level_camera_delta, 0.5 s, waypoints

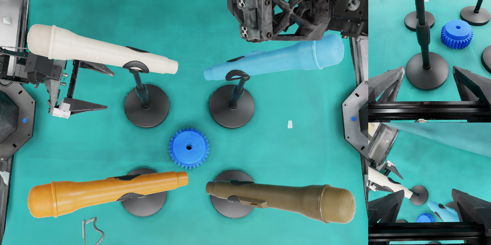R 88 360 233, -48 70 53, 86 26 44, 69. L -173 670 208, 91 40 -14, -15 0 -99, 70. Camera 798, -1 98 20, 100 1 0

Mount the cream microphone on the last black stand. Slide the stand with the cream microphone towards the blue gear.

done
